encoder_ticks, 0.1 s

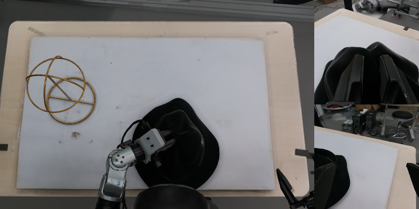R joints 18 -20 -64 -36 33 37 70, 180 -277 304, 88 40 -27, 40 -91 -3, 82. L joints -9 8 -9 -18 9 24 -51, 258 -6 169, 48 -82 -32, -86 -51 1, 14. Camera 105 33 1074, 25 1 -97, 5 -100 0
2254,1816,1325,1636,2428,2470,2846,82,1946,2140,1947,1846,2152,2316,1465,14

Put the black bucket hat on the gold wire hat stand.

2254,1816,1325,1636,2428,2470,2846,82,1941,2141,1947,1821,2152,2345,1461,0
